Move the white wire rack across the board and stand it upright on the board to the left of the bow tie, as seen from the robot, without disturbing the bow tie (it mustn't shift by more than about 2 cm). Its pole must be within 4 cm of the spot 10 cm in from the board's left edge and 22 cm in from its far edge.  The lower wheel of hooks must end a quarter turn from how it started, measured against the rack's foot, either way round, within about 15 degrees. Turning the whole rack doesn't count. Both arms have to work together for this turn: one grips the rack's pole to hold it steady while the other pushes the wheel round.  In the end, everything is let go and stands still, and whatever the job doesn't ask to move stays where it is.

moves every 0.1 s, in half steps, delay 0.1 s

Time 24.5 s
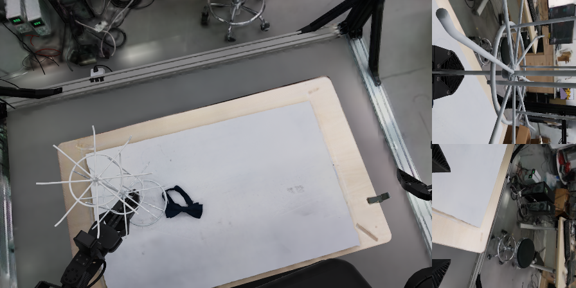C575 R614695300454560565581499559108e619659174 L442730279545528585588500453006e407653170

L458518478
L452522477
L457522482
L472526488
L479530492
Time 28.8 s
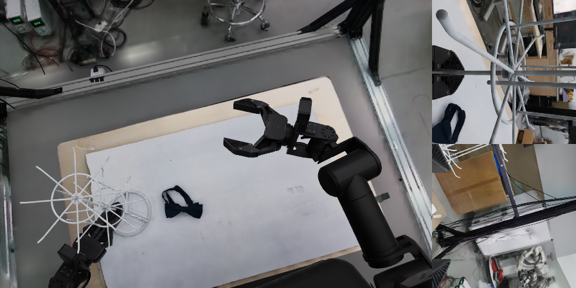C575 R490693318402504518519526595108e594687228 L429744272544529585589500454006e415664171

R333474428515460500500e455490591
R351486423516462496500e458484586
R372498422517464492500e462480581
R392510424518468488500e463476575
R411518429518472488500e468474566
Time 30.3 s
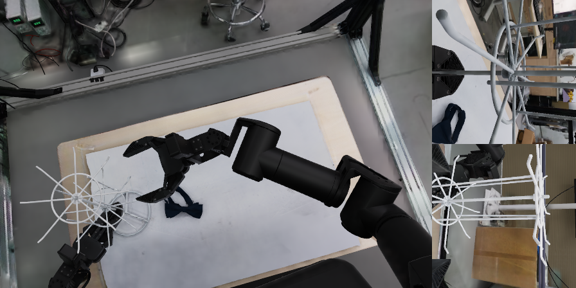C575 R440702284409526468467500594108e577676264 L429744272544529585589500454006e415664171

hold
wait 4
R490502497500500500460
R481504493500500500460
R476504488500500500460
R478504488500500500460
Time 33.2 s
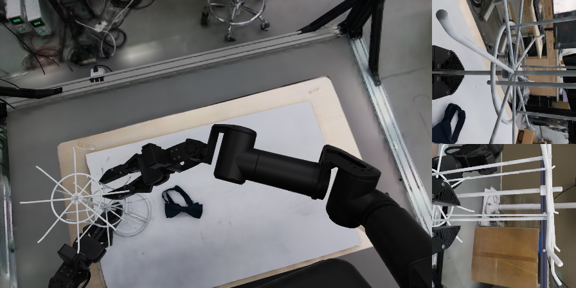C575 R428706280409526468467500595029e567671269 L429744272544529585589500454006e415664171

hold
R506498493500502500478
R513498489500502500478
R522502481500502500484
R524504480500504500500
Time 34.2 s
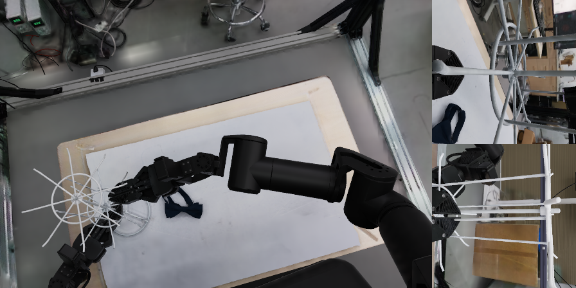C575 R434705273407525473472500596005e577672268 L429744272544529585589500454006e415664171

R508502479
R506504479500502500500
R505502483
R505502483499502498500
R504502485
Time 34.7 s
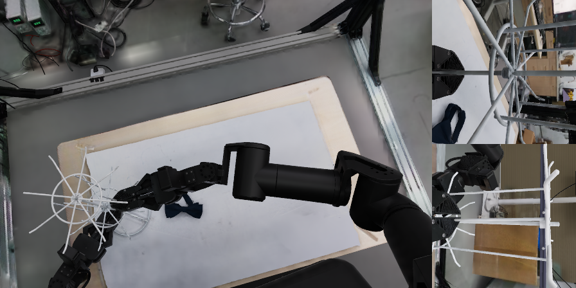C575 R436705270407526475474500597005e580673267 L429744272544529585589500454006e415664171

R502502484
R502502486500502500500
R501502488
R502502486
R501502488
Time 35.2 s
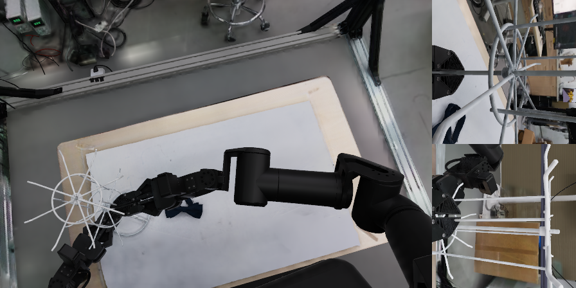C575 R436705267406526476475500597005e581674266 L429744272544529585589500454006e415664171

R501502490498502499500
R501502490
R500502485e503498503
R501502490e503496505
R500500492502500501500
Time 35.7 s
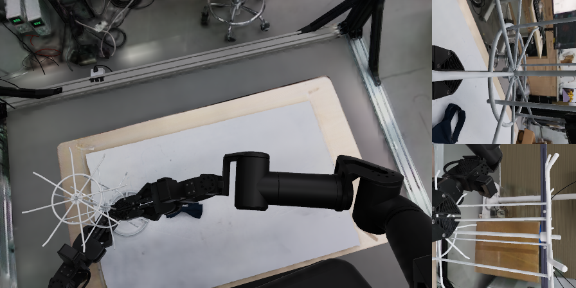C575 R436705265406526477477501597005e581674266 L429744272544529585589500454006e415664171

R498498493
R498498491
R500500492
R500500494
R499502496
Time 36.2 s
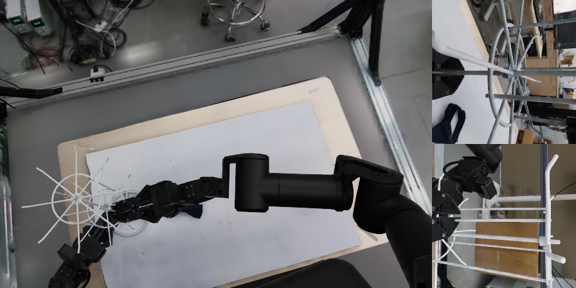C575 R435705264406526478477500597005e581674266 L429744272544529585589500454006e415664171

R499502496
hold
hold
hold
hold
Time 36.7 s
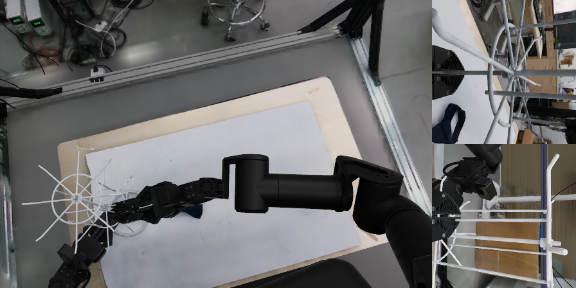C575 R435705264406526478477500597005e581674266 L429744272544529585589500454006e415664171

hold
hold
R502500501500502500523 L501500498500500500540
R502500501500502500523 L501500498500500500540
R508498502500500500518 L499500496500500500540
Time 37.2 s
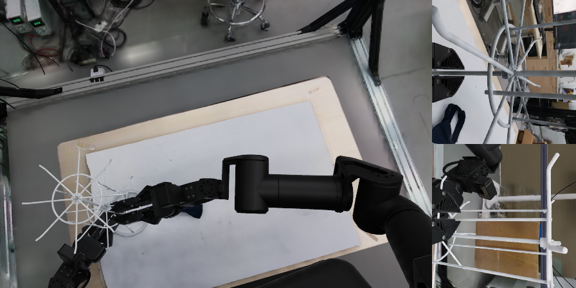C575 R435705264406526478477500597016e582674266 L429744272544529585589500454021e415663171

R511498505500500500507 L498500491500500500529
R519494505 L494496484498500499517
R525490507 L489494478498500499509
R528490510 L490494477
R528490510 L492494475
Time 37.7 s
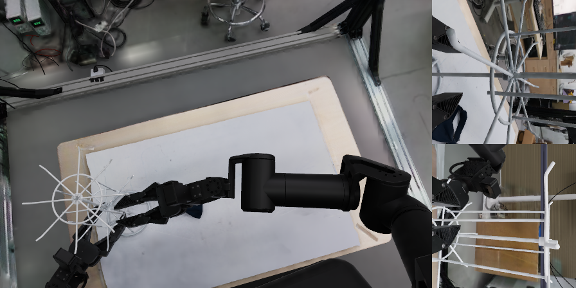C575 R440704265406526478477500597028e586673266 L427742269544529585589500454059e414661170

R529490508 L492494475
R529490508 L492494477
R529490508 L494494478
R527490507 L494494478
R525490507 L493494480
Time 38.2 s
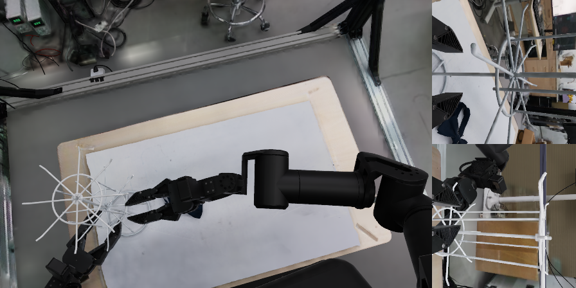C575 R447702266406526478477500597028e593671267 L424740264544529585589500454059e413659168

R523490506 L494494482
R521492506 L496496484
R517492505 L498496485
R515492504 L496496484
R515492504 L497496487
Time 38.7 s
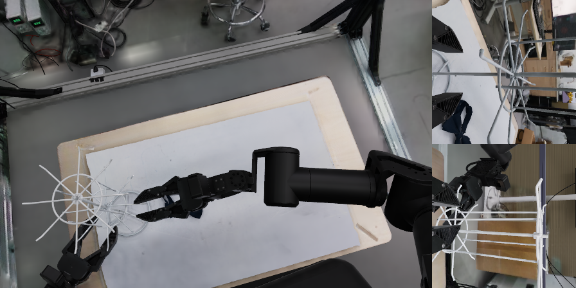C575 R452700267406526478477500597028e597670267 L422739260544529585589500454059e411656166

R511494505 L498498491
R509484505 L498488491
R510474503 L499478489
R511468505 L497474487
R511468507 L499474487
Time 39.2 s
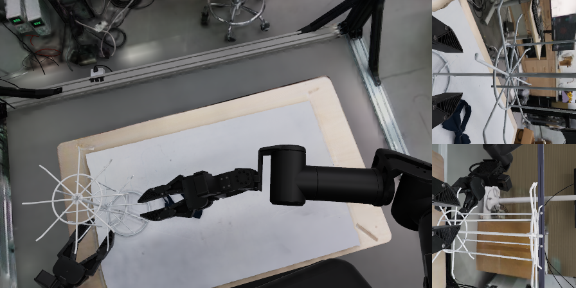C575 R454698267406526478477500597028e600669267 L421736258544529585589500454059e410653165

R507478506 L501484490
R503488505 L503494495
R501496504 L503500497
R500496506
R500496506
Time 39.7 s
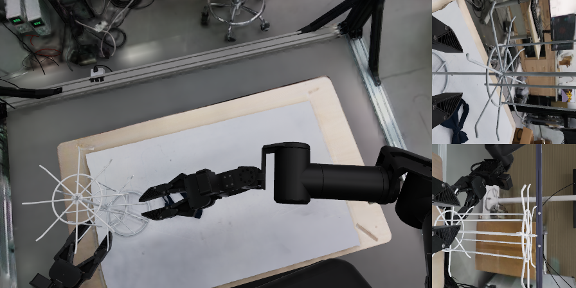C575 R455694268406526478477500597028e602667268 L421733257544529585589500454059e408650165

R501496504
hold
hold
hold
hold
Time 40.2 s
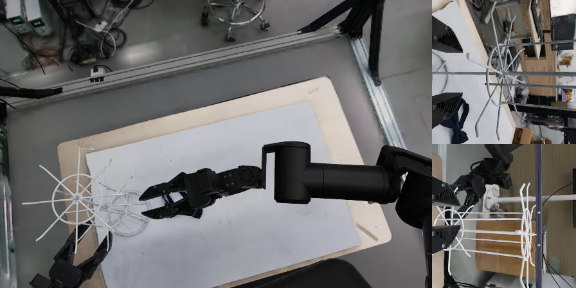C575 R456694268406526478477500597028e602667268 L421733257544529585589500454059e408650165

hold
hold
hold
hold
hold
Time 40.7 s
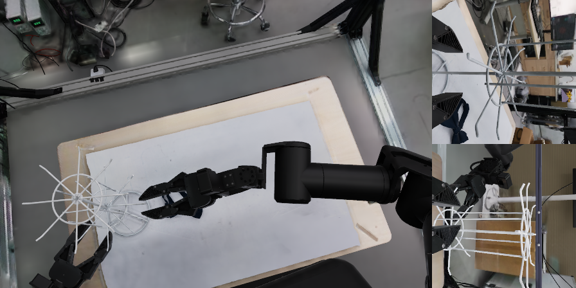C575 R456694268406526478477500597028e602667268 L421733257544529585589500454059e408650165

hold
hold
hold
hold
hold
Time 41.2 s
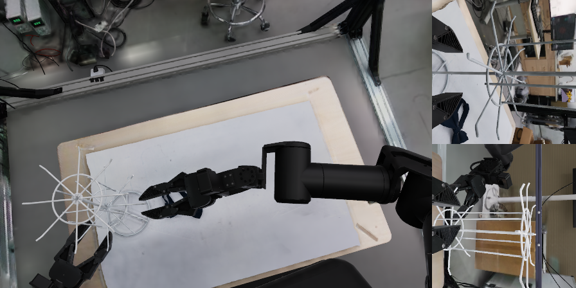C575 R456694268406526478477500597028e602667268 L421733257544529585589500454059e408650165

done
